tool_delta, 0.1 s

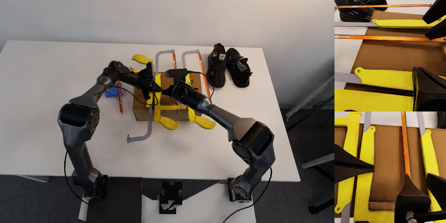R 68 713 478, 4 82 57, 100 -7 3, 33. L -22 736 498, 75 66 8, 10 0 -99, 0. Camera 886, 2 89 46, 100 -2 0

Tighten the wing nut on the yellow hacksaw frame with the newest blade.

R468497476496498499503 L500500500500500500500
